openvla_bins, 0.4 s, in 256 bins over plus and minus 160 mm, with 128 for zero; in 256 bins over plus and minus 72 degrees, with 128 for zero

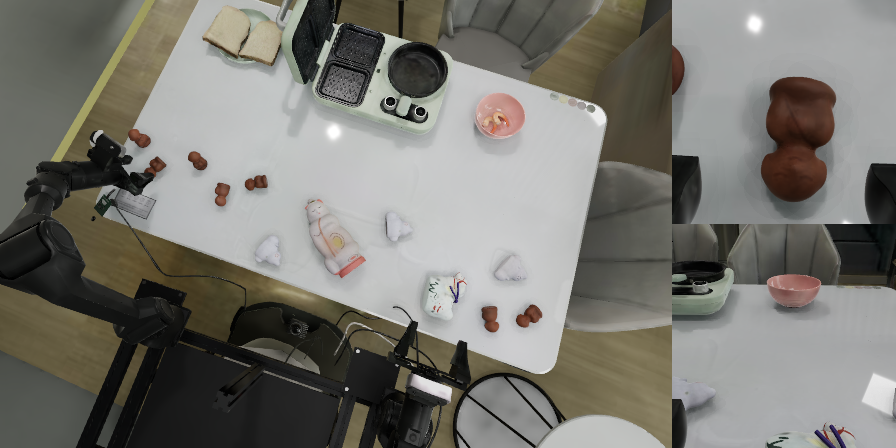R 203 228 730, 35 -89 30, 94 33 -11, 84. L -513 -143 936, 30 -26 92, 80 60 -9, 61. Camera 944, 0 -21 -98

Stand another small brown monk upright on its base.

128 128 128 128 128 128 255 130 128 128 128 128 128 190
